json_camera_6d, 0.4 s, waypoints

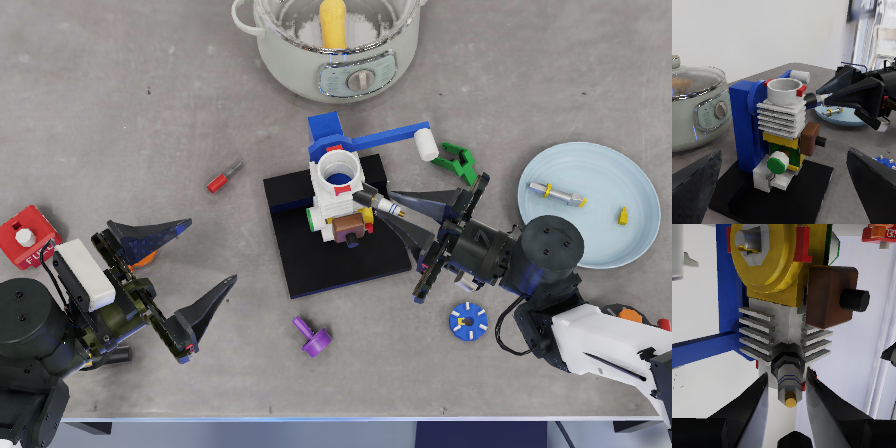R 63 -21 777, -86 -44 24, -50 81 -32, 22. L -137 32 706, 77 -52 36, 63 70 -34, 79. Camera 878, 0 -41 -91
{"right": {"position": [0.063, -0.021, 0.777], "rotation": [0.051, 0.393, 0.918, -0.502, 0.805, -0.316], "gripper": 0.022}, "left": {"position": [-0.137, 0.032, 0.706], "rotation": [0.080, -0.490, -0.868, 0.628, 0.701, -0.338], "gripper": 0.079}}

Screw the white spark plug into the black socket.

{"right": {"position": [0.063, -0.021, 0.777], "rotation": [0.319, -0.115, 0.941, -0.397, 0.885, 0.243], "gripper": 0.022}, "left": {"position": [-0.137, 0.032, 0.706], "rotation": [0.082, -0.489, -0.868, 0.628, 0.702, -0.336], "gripper": 0.080}}
